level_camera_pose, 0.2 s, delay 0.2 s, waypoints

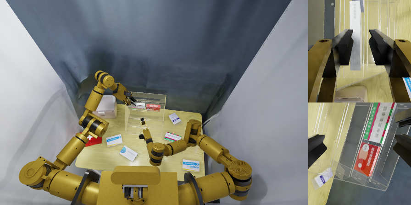R -53 1173 525, -20 57 80, -24 -82 52, 91. L -130 1155 692, 44 90 6, -9 11 -99, 24. Camera 1466, 1 86 52, 100 -2 0
R487793381480557580476418552091 L467789423544590506491511401024

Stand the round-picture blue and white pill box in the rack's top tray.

R487793381480557580475418552091 L462791408544590504478515404065
